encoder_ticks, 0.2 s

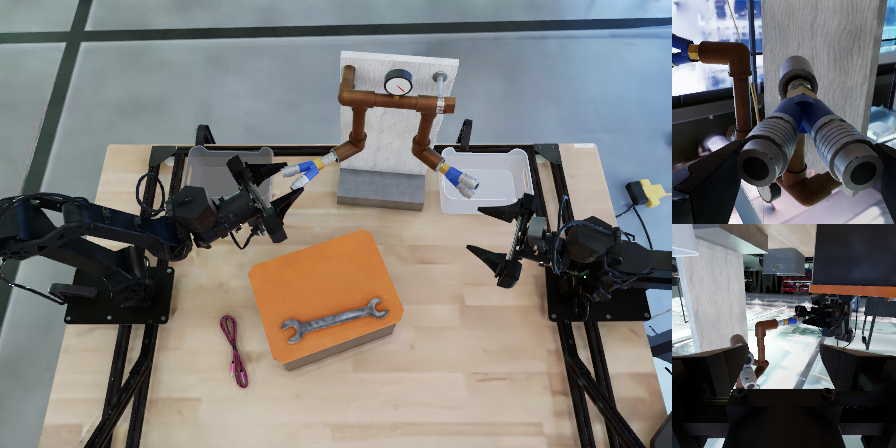R joints -6 6 0 2 14 0, 73 -225 184, 36 93 -7, -93 36 -2, 80. L joints 21 74 15 63 -12 -178, 155 128 236, 52 -85 7, 85 52 3, 58. Camera -316 40 1032, 43 0 -90, 0 -100 -1
1980,2120,2051,2074,2202,2046,80,2281,2889,2224,2769,1913,24,58

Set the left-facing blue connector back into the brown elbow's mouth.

1980,2120,2051,2074,2202,2046,80,2285,2919,2244,2780,1916,28,17
